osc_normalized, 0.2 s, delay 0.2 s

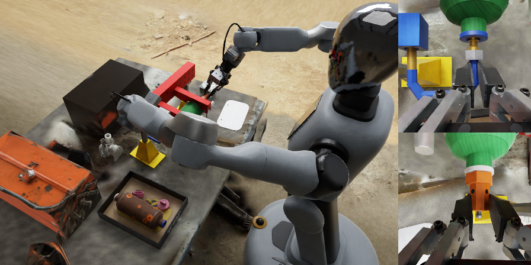R 537 -174 207, 32 48 -82, 94 -7 33, 20. L 560 113 207, -4 -46 -89, -100 7 1, 10. Camera 40 778 1189, 32 -58 -75, -87 -49 1

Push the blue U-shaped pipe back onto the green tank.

[0.004, 0.024, 0.001, 0.001, 0.004, 0.004, 1.00, 0.000, -0.026, 0.006, 0.000, 0.002, 0.004, 1.00]
